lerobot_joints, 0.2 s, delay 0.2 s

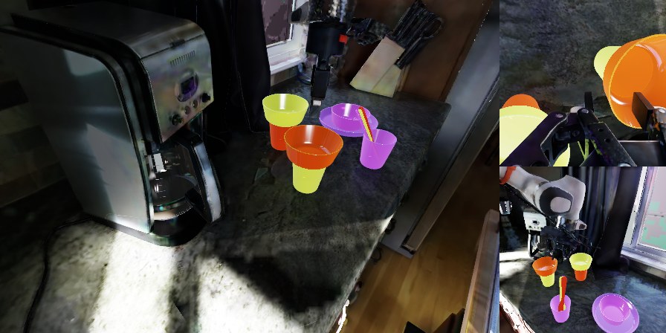R joints -22 1 20 -121 14 114 -39, 511 36 164, -14 23 -96, -48 84 27, 44. Camera 258 540 422, 52 -60 -61, -75 -67 2
{"j1.pos": -22.2, "j2.pos": 0.6, "j3.pos": 20.3, "j4.pos": -120.7, "j5.pos": 14.0, "j6.pos": 113.8, "j7.pos": -39.1, "grip.pos": 49}

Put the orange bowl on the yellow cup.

{"j1.pos": -22.4, "j2.pos": -3.0, "j3.pos": 19.4, "j4.pos": -114.6, "j5.pos": 14.3, "j6.pos": 103.6, "j7.pos": -38.2, "grip.pos": 100}
